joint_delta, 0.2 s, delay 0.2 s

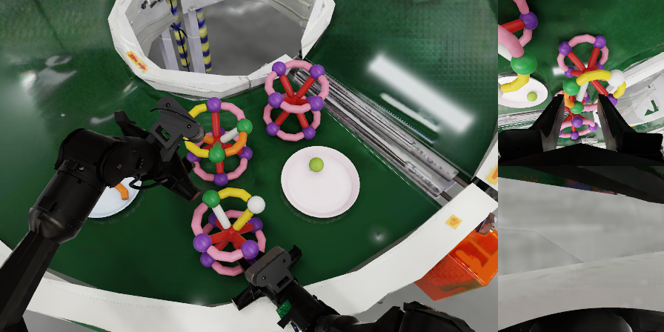R joints 61 103 -18 23 -56 4, 246 -14 43, 71 58 -40, -60 80 9, 17. L joints -30 96 -93 -3 61 25, 379 83 218, 46 -27 -85, 73 65 18, 37. Camera 52 -24 838, 44 -2 -90, -6 -100 -1

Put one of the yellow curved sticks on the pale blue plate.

R500500500500500500483 L393515463521519824501
